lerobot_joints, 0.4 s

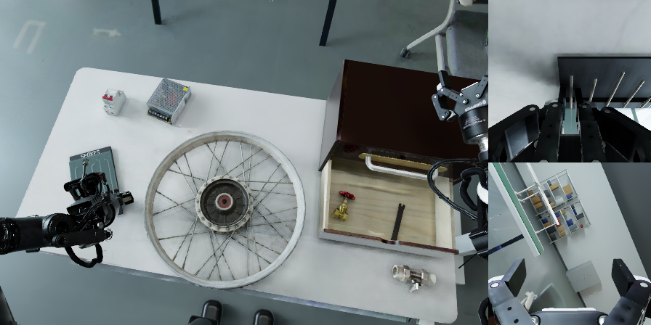R joints 60 -33 23 33 18 26 12, 662 -350 401, 97 25 9, 3 -43 90, 87. L joints -54 42 25 -82 42 22 29, 352 400 18, 46 24 -86, -46 89 0, 14. Camera 155 -5 950, 36 7 -93, 18 -98 0
{"right_j1.pos": 59.6, "right_j2.pos": -32.7, "right_j3.pos": 22.8, "right_j4.pos": 33.0, "right_j5.pos": 18.1, "right_j6.pos": 26.0, "right_j7.pos": 11.8, "right_grip.pos": 100, "left_j1.pos": -54.3, "left_j2.pos": 41.7, "left_j3.pos": 25.3, "left_j4.pos": -82.5, "left_j5.pos": 42.1, "left_j6.pos": 22.0, "left_j7.pos": 29.2, "left_grip.pos": 16}

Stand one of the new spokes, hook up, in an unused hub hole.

{"right_j1.pos": 59.6, "right_j2.pos": -32.7, "right_j3.pos": 22.8, "right_j4.pos": 33.0, "right_j5.pos": 18.1, "right_j6.pos": 26.0, "right_j7.pos": 11.8, "right_grip.pos": 100, "left_j1.pos": -54.1, "left_j2.pos": 41.4, "left_j3.pos": 25.2, "left_j4.pos": -81.7, "left_j5.pos": 41.9, "left_j6.pos": 21.8, "left_j7.pos": 28.9, "left_grip.pos": 15}
